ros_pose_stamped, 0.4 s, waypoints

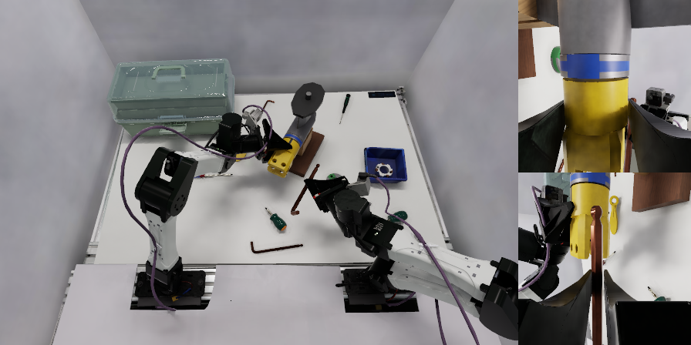R 242 -107 177, 92 27 -27, -16 -38 -91, 11. L 371 -43 151, 23 -95 -20, -12 -24 96, 62. Camera -167 25 946, 50 2 -87, -1 -100 -2
right_pose: {position: {x: 0.2421, y: -0.1069, z: 0.1772}, orientation: {x: -0.707, y: 0.370, z: -0.436, w: 0.417}}
right_gripper: {position: 0.0107}
left_pose: {position: {x: 0.3710, y: -0.0434, z: 0.1511}, orientation: {x: 0.776, y: 0.024, z: 0.129, w: 0.617}}
left_gripper: {position: 0.0619}

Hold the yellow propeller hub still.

right_pose: {position: {x: 0.2459, y: -0.1660, z: 0.1254}, orientation: {x: -0.814, y: 0.303, z: -0.405, w: 0.285}}
right_gripper: {position: 0.0000}
left_pose: {position: {x: 0.3712, y: -0.0434, z: 0.1509}, orientation: {x: 0.767, y: 0.029, z: 0.121, w: 0.630}}
left_gripper: {position: 0.0570}
